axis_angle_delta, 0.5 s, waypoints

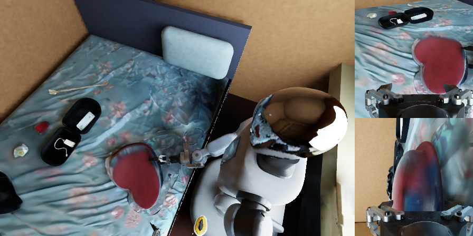R 475 26 56, 87 40 -28, -21 -20 -96, 103. L 337 369 240, 68 -37 -64, -48 -88 0, 103. Camera 182 307 1266, 20 -45 -87, -92 -40 0

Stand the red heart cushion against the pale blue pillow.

right position: 1.4 0.6 0.4; rotation: 0.06 0.96 -0.29 0.1; gripper: 10.3
left position: 0.0 0.0 0.0
